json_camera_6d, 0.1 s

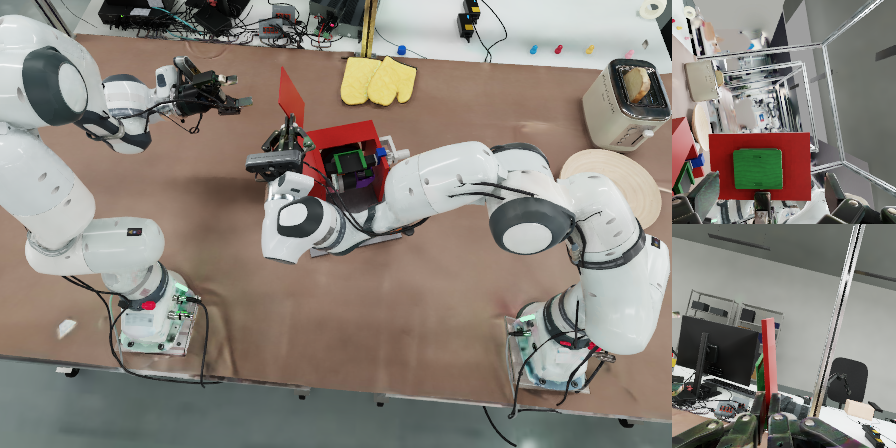R -108 -251 984, 3 -94 33, 96 -6 -27, 4. L -225 -329 1006, 98 -8 -20, -21 -29 -93, 85. Camera 1110, 1 -44 -90
{"right": {"position": [-0.108, -0.251, 0.984], "rotation": [-0.274, -0.322, -0.906, 0.961, -0.060, -0.270], "gripper": 0.004}, "left": {"position": [-0.225, -0.329, 1.006], "rotation": [-0.018, -0.954, 0.300, -0.215, -0.289, -0.933], "gripper": 0.085}}

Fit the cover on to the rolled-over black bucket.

{"right": {"position": [-0.076, -0.226, 0.969], "rotation": [-0.491, -0.298, -0.818, 0.871, -0.189, -0.454], "gripper": 0.000}, "left": {"position": [-0.242, -0.332, 1.012], "rotation": [0.025, -0.946, 0.322, -0.212, -0.320, -0.923], "gripper": 0.085}}
